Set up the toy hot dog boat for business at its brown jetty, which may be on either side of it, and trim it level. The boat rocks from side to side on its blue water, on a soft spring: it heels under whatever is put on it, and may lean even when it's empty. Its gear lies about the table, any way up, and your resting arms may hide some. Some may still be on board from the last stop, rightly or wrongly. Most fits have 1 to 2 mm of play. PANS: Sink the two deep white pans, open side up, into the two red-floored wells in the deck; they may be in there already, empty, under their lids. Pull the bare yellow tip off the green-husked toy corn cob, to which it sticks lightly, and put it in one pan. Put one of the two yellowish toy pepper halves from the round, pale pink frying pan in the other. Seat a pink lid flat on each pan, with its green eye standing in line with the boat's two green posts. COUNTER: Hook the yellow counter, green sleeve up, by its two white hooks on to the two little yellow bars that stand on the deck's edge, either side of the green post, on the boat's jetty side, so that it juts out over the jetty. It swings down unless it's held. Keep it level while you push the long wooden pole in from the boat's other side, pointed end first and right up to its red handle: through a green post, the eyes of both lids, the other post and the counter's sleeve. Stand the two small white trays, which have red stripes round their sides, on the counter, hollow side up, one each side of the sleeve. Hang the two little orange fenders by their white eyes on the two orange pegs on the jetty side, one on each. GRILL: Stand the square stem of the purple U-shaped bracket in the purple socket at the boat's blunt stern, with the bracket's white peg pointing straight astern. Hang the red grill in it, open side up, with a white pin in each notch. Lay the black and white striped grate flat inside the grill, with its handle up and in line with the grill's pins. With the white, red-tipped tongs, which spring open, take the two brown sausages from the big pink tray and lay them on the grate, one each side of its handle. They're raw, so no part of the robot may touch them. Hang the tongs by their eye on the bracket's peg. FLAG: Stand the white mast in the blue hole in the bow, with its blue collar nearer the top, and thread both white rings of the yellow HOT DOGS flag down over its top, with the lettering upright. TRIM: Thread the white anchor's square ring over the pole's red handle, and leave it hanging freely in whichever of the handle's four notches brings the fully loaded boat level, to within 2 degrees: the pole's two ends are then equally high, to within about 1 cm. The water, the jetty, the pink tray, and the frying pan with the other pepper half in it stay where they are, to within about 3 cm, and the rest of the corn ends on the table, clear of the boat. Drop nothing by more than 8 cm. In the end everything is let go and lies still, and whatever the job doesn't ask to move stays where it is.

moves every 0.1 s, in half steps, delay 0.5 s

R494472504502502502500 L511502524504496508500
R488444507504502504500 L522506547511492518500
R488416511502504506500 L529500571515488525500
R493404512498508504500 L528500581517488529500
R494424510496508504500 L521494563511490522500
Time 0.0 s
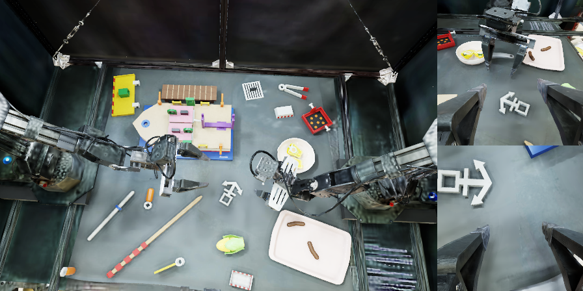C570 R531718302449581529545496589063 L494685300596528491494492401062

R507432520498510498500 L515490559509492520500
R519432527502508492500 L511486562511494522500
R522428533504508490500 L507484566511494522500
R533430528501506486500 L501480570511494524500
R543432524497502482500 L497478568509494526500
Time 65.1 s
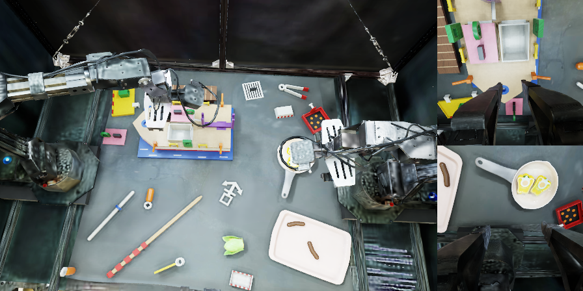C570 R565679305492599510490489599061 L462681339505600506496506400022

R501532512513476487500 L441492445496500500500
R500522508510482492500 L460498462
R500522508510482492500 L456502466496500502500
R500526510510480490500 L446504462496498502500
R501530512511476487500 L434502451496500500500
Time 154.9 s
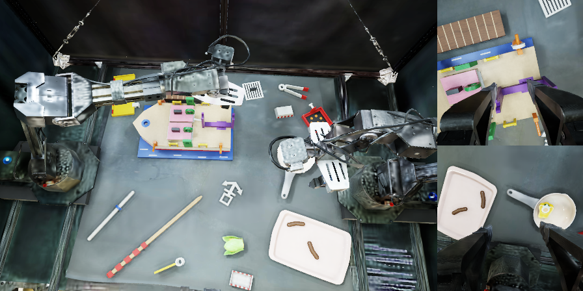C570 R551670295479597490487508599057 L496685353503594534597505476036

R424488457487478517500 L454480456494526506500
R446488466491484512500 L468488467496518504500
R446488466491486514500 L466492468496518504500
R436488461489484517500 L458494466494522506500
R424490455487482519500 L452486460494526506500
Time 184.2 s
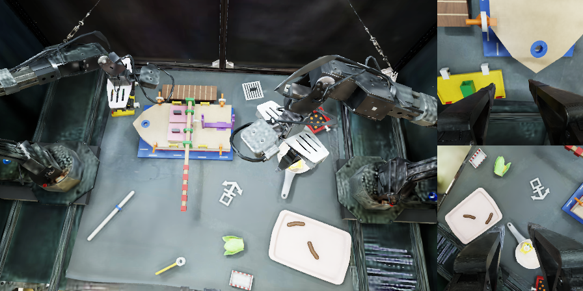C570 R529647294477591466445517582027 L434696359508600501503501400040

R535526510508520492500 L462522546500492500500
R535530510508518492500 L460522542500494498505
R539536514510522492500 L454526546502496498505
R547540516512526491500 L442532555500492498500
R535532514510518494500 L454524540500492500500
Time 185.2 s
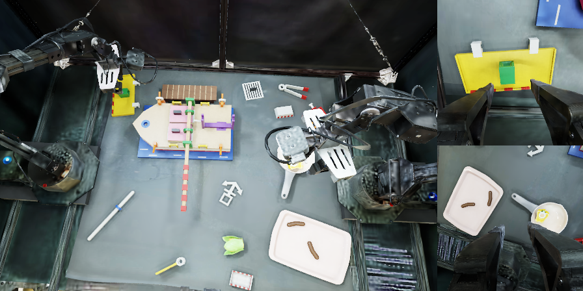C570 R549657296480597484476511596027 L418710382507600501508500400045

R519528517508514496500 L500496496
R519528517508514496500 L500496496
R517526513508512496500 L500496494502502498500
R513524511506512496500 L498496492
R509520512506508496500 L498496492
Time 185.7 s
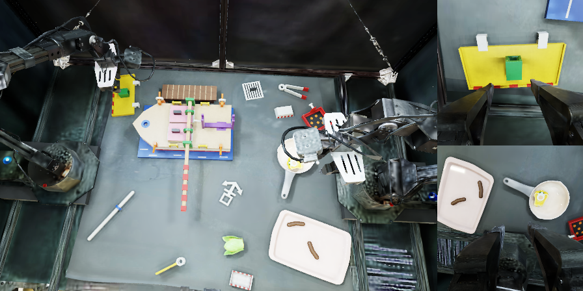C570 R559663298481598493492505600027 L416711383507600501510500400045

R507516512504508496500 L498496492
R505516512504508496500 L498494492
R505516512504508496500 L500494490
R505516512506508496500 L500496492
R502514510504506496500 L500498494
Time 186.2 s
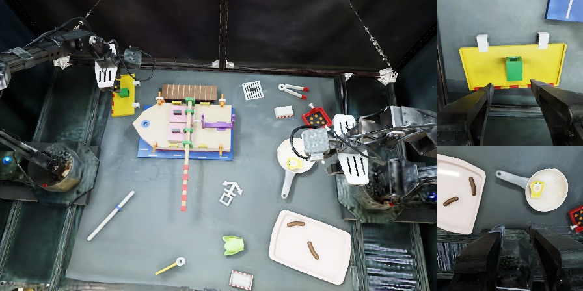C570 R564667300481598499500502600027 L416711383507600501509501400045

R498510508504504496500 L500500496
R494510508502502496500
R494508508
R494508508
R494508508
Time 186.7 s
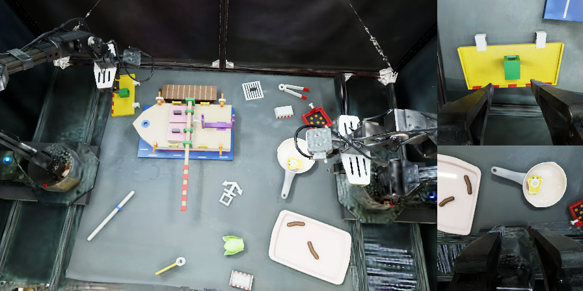C570 R567669301481598501504500600027 L416711382508600502509501400045

R494506508
R496504506
R498502504
hold
hold
hold
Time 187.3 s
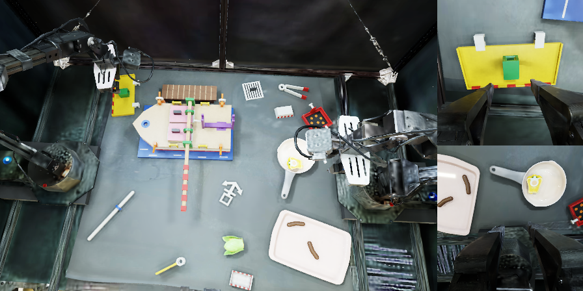C570 R567670301482598501505499600027 L416711382508600502509501400045

hold
L502514498498502502500
L506530494
L508542492
L508544492496502502500
L506534494
L502530496
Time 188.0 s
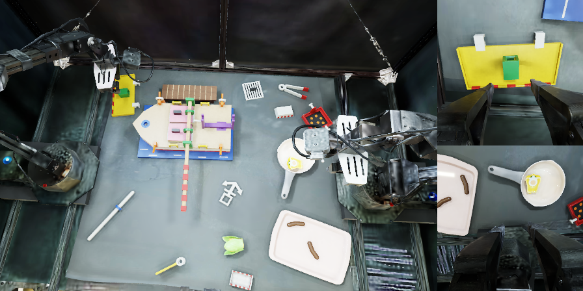C570 R566670302483599502505499600027 L416711382508600502509501400045

L500528498
L500528498
L500526496
L498522496
L498520500
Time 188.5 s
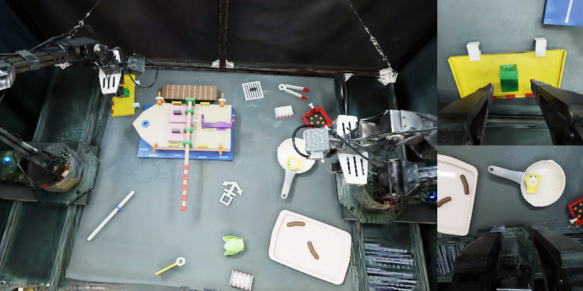C570 R566670302483599502505499600027 L418717381508600501507501400045

L494518504500498500500
L494516504
L494512502
L492508500
L492508498
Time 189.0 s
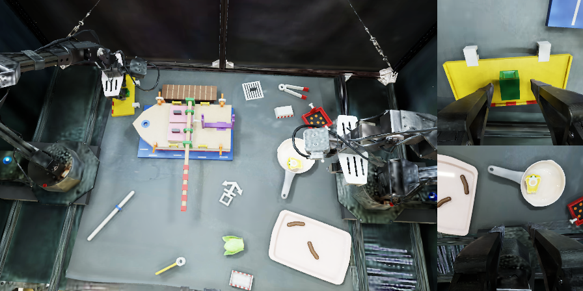C570 R566670302483599502505499600027 L419721381508600501508501400045

L492508498
L492508498
L494506500
L496504500
hold
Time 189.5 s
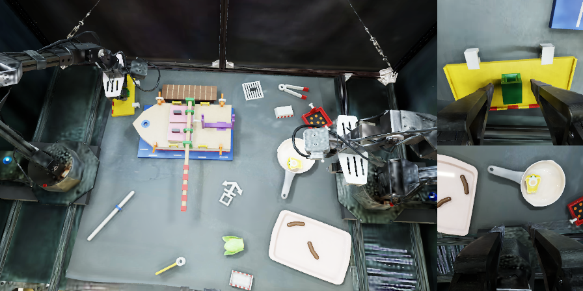C570 R566670302483599502505499600027 L419722382508600502507501400045

hold
hold
hold
L500498500500500500467
L500498500500500500467
L500498500500500500479
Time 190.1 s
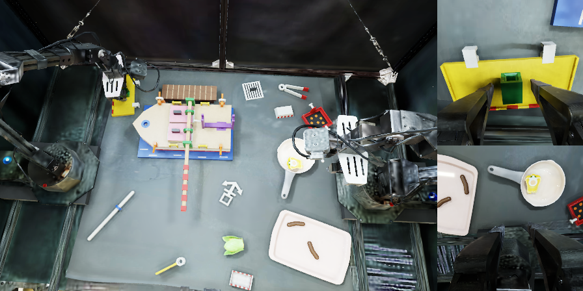C570 R566670302483599502505499600027 L418723382508600501508501400045

L500498500500500500489
L500498500500500500489
L500498502500500500489
hold
hold
hold
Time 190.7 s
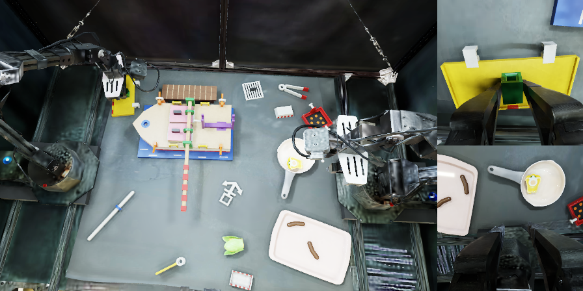C570 R566670302483599502505499600027 L418723382508600501508500400024

hold
R476488501500510498500 L502470506
R452474502500520498500 L504440510504500498490
R452472502500518498500 L507434514506500498490
R444472497500520498500 L521430517508510498490
R434470497500526498500 L531430517506520500490
R432470495500524498500 L537428518506526500490
R428474493502526500500 L545430514508530500490
R424478492502528500500 L547430512508532500490
R423480490502526500500 L547432512508530498490
R423484490502526500500 L547440510506530500490
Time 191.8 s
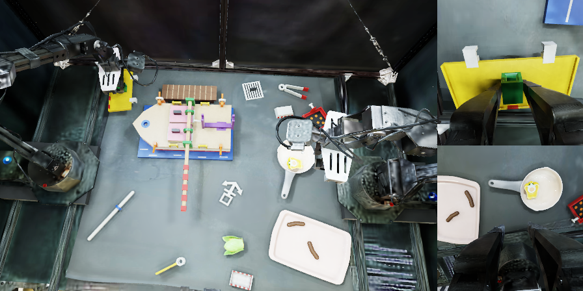C570 R557667302486599503521500598027 L418713383507600500506500400024

R421486488502528500500 L546448508506532500490
R425488485502528502500 L546456504506532500490
R425492481502528502500 L546466502504532500490
R423494480502528504500 L548472502504532502490
R427496477502526504500 L546474502504530502490
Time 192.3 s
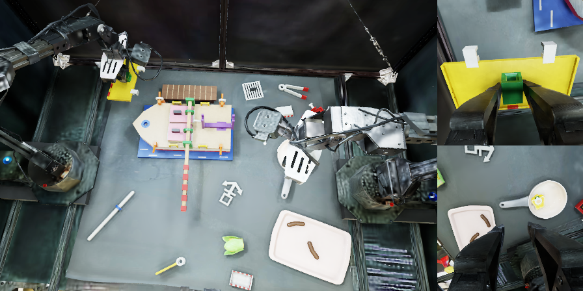C570 R540663301489599507542499591027 L425701385506600500485501401024

R429500475504528504500 L548476500506530502490
R429504473504528504500 L550480500506532500490
R431508473504528504500 L548482500504532500490
R433510471504528504500 L548484498504532500490
R433512471504528506500 L550484496506532500490
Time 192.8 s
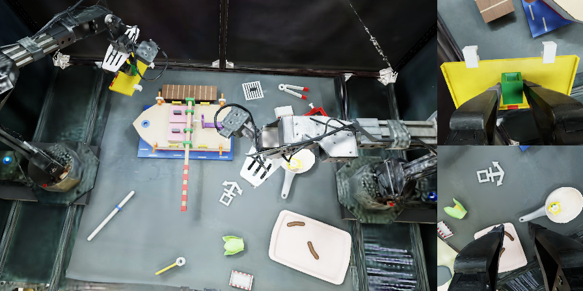C570 R522664298492599509563498578027 L433694386505600501462502407024

R436512469504526506500 L550484496506530500490
R438514467504528508500 L550484494504530500490
R438518465504528508500 L550486492504532502490
R442518463504526508500 L550486492504530502490
R444522463504528508500 L550486490506532500490
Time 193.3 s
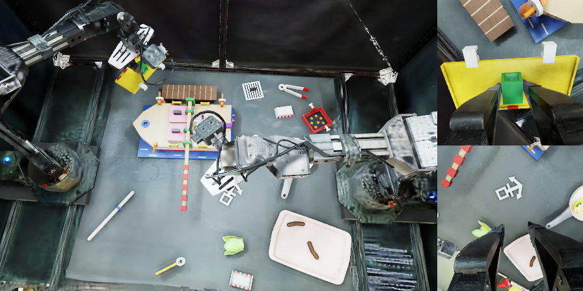C570 R506669294495599513580496560027 L441691385504600501442503418024

R448524462504528508500 L552486490506532500490
R450522462504528510500 L550484490506530500490
R454524460504528510500 L551484488504530500490
R456528458504528510500 L551486486504532500490
R458528458504526510500 L549486484504532500490
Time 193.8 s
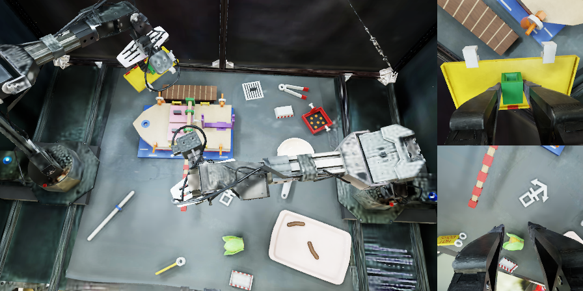C570 R492678287496599517591497540027 L450690384502600502426503433024

R464530458506526510500 L549484482506532500490
R466532458507528512500 L549484482506530500490
R468532457507526512500 L551486482504530500490
R481538469506518506472 L551486478504532500490
R493544480506510498472 L551484478504532500490
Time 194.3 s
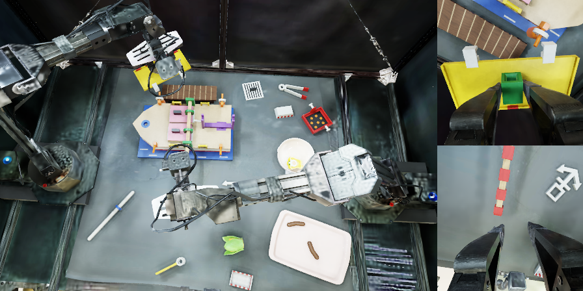C570 R480691280498598520598499517027 L458688382502600503412503452024

R499542488506506496485 L549484476504532500490
R500514492 L555486471506536500490
R500484492 L559486469506540500490
R498466490500500506500 L545488474504528500490
R498464492500500506500 L531506481504518500490
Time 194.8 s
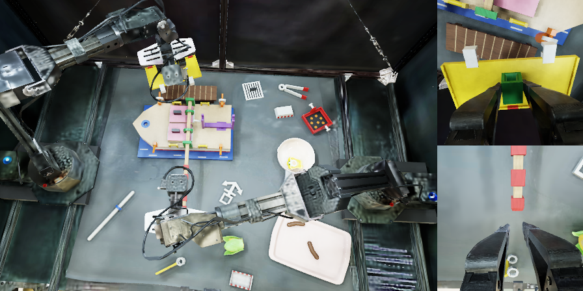C570 R474706273500597524600500499007 L467687378501600504404502473024

R498464494500500506500 L520518489504512498490
R500466494500500506500 L518522491502510498490
R500466494500500506500 L513524487500510500490
R500468494 L513520485500510500490
R500476498 L511512487502506500490
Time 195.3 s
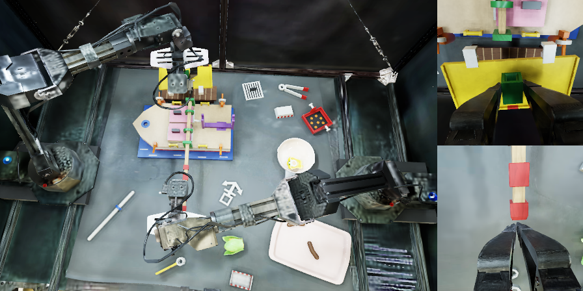C570 R475714273505597526600496496000 L475687373500600506400500496024

R500488500 L510508490
R500494504 L508510490
L508510490
L508512490
L508510492
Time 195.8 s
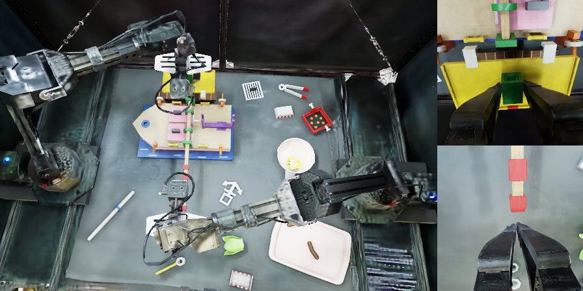C570 R474711271502597526600498496000 L477692373500600506400500501024

L506508492
L508504492
L506500492
L506496492
L508496490
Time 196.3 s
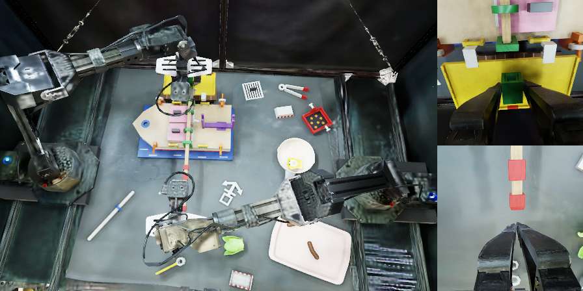C570 R474709271502597526600499496000 L477695373500600507400500502024

L508496492
L508496490
L506496492
L504496496
L500496500
hold
L500496500
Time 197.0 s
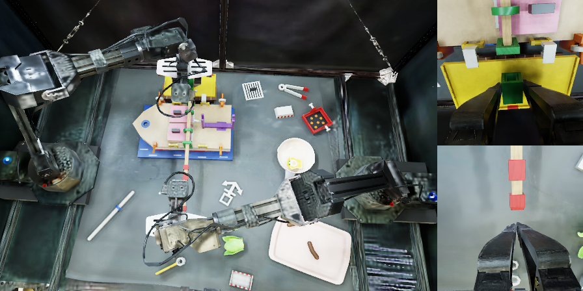C570 R474709271502597526600499496000 L478696372500600507400500503024

L500494500
L500494500
L500496500
L502494500
L500494502
L500496500
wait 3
L500506502
L498514500
L498514500
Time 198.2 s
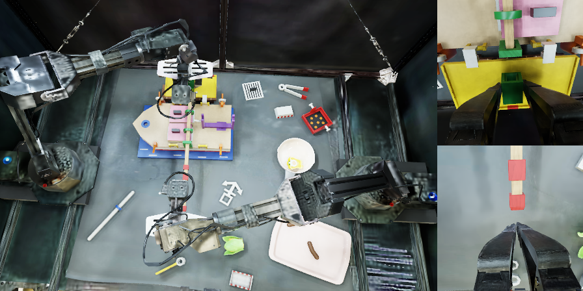C570 R474709271502597526600499496000 L478696372500600507400500503024

L498514502
L500514500
L500514500
L498512500
L498510500
L498510500
L498510500
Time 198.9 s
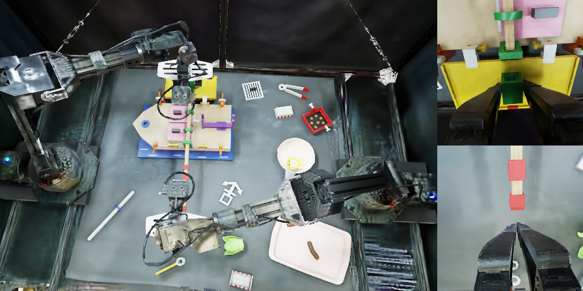C570 R474709271502597526600499496000 L478697372501600507400501503024

L498508500
L498508502
L498508500
L498508500
L500506500
L500506500
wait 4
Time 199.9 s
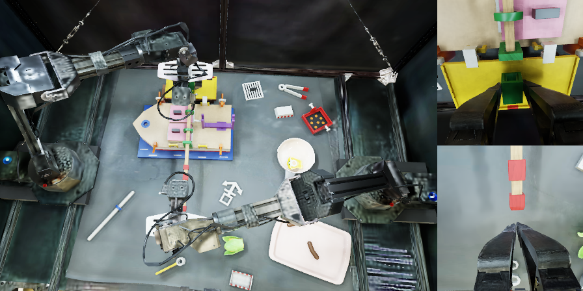C570 R474709271502597526600499496000 L478698372501600507400501503024

L500500502
L500502502
L500504502
L500508500
L498508500
L500508500
L500510502
L498512502
L498510500
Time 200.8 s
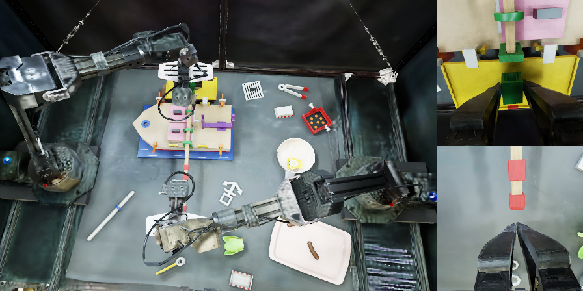C570 R474709271502597526600499496000 L478699372501600507400501503024

L496506500
hold
hold
hold
R500498504
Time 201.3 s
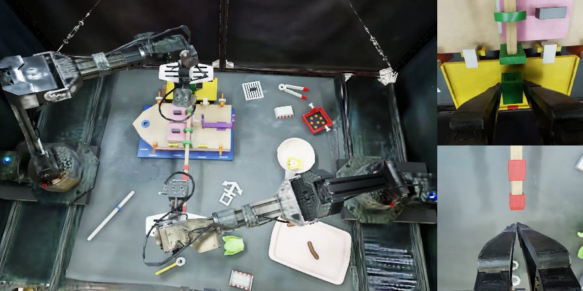C570 R474709271502597526600499496000 L478701372501600508400501503024

R501498512
R501498512
R501496512
R499496514
R501498516
R501498516
R499498516
R501498516
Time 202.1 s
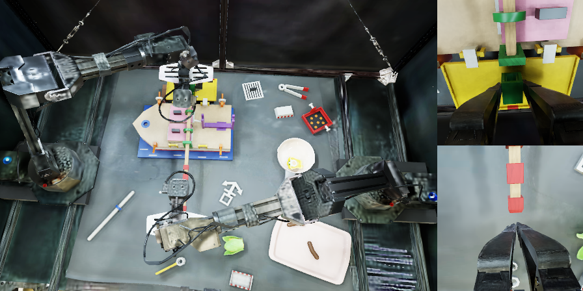C570 R475710272502597526600498496000 L478701372501600507400500503024

R501498516
R501496516
R499498518
R499498520
R499498520
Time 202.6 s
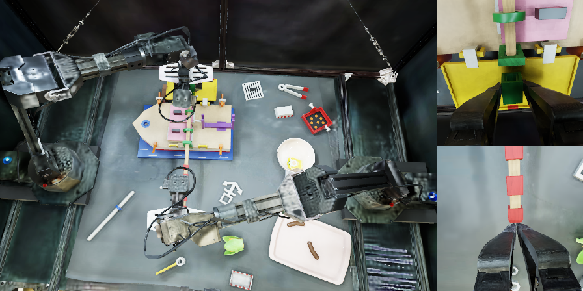C570 R475710275502597526600499496000 L478701372501600507400500503024

R499496524
R499498528
R499498530
R500502534
R500502540
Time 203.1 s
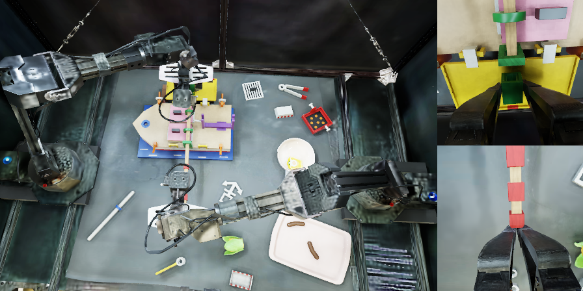C570 R475709277502597526600499497000 L478701372501600507400500503024

R500502542
R500502544502506498500
R500502548502506498500
R498502552502506498500
R501502556504506498500
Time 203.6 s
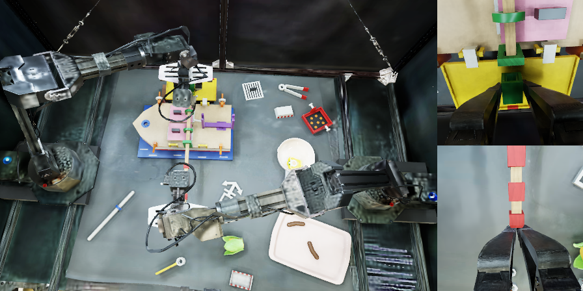C570 R475709277501597525600500498000 L478701373501600507400500503024

R501504560504508498500
R501502566504508498500
R499502568504508498500
R499504568504510498500
R499506572504510496500
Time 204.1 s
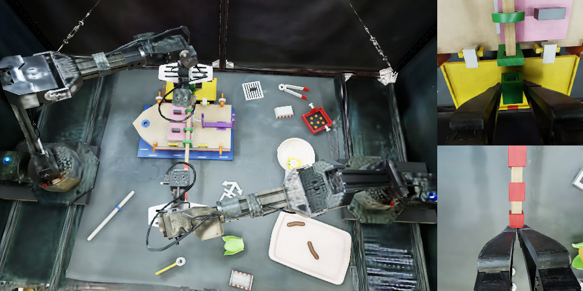C570 R475708277500597524600500500000 L478701373501600507400500503024

R500506576504510496500
R500506580504510496500
R500504584504512498500
R498504588506512498500
R500500500500500500500
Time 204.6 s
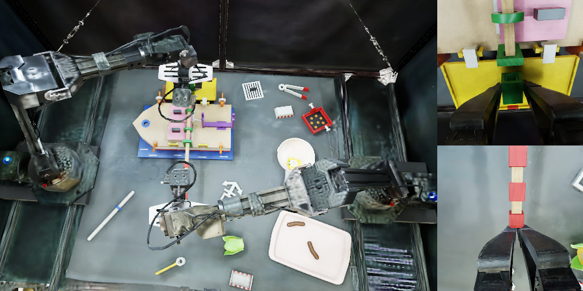C570 R476708277499597524600500501000 L478701373500600508400500503024

R500500500
R503502472500494500500
R503502476
R501500488
R502502494
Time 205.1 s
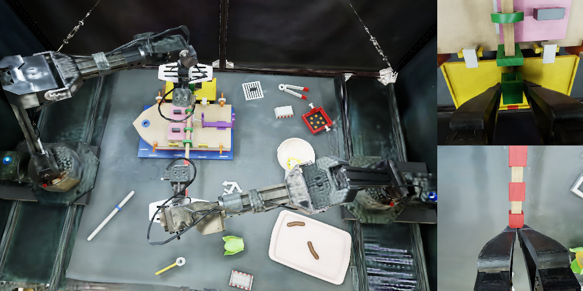C570 R475707282500597524600500499000 L478701373500600507400500503024

R500500494
R500500494
R500500496
R500500496
hold
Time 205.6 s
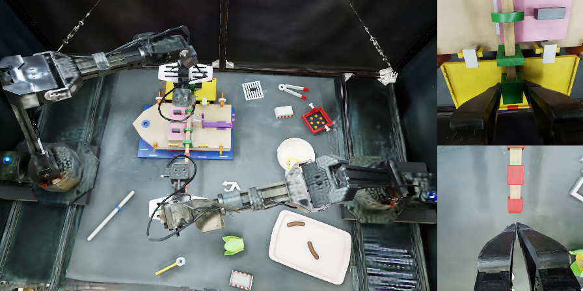C570 R476708281500597524600500500000 L478701373500600507400500503024

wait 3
R500500496
R498500492
R497500488
R499502484
R497504486
R498506490
R498508494
